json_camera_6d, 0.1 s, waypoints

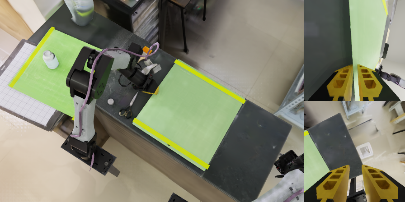R 431 216 805, 25 19 95, 55 78 -30, 26. L 12 -38 1073, 69 54 48, 54 6 -84, 9. Camera 1009, 0 -36 -93
{"right": {"position": [0.431, 0.216, 0.805], "rotation": [0.794, -0.601, -0.093, 0.552, 0.777, -0.303], "gripper": 0.026}, "left": {"position": [0.012, -0.038, 1.073], "rotation": [0.484, -0.838, 0.250, 0.538, 0.060, -0.841], "gripper": 0.009}}

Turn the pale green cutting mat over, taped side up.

{"right": {"position": [0.430, 0.216, 0.804], "rotation": [0.794, -0.601, -0.090, 0.551, 0.775, -0.309], "gripper": 0.027}, "left": {"position": [0.012, -0.036, 1.072], "rotation": [0.489, -0.832, 0.263, 0.521, 0.037, -0.853], "gripper": 0.002}}
